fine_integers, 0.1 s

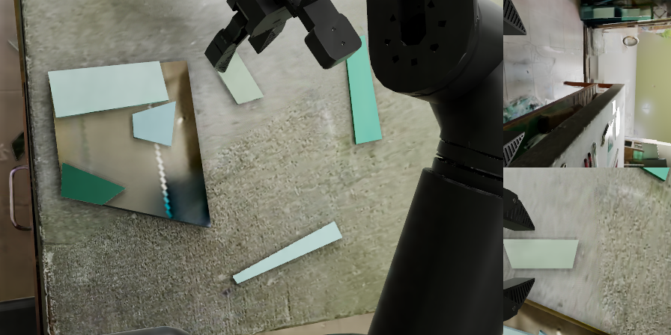R 461 -299 50, -10 -5 -99, -44 90 0, 60. L 584 235 75, 94 -14 -30, -15 -99 1, 108. Camera 158 -1 845, 16 -34 -93, -13 -94 33
46072,-29875,5043,6832,-29550,352,6001,58357,23482,7506,24533,-1702,17940,10780

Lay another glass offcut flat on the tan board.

45933,-29941,3834,6817,-29542,373,6050,58357,23483,7507,24533,-1702,17940,10780
